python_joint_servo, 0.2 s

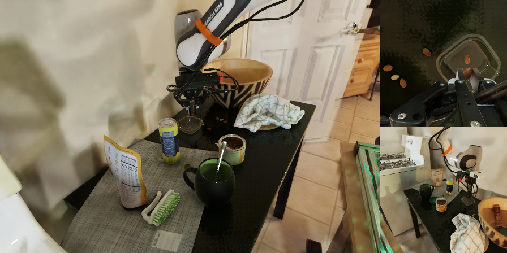R joints -7 35 -6 -103 2 139 43, 645 -148 85, 1 -3 -100, 83 55 -1, 15. Camera 302 575 540, 37 -75 -55, -91 -41 -5
arm.servo_j([-0.120, 0.612, -0.107, -1.790, 0.041, 2.429, 0.743])
arm.gripper.move(0.015)

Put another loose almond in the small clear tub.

arm.servo_j([-0.149, 0.700, -0.078, -1.708, 0.067, 2.417, 0.695])
arm.gripper.move(0.000)
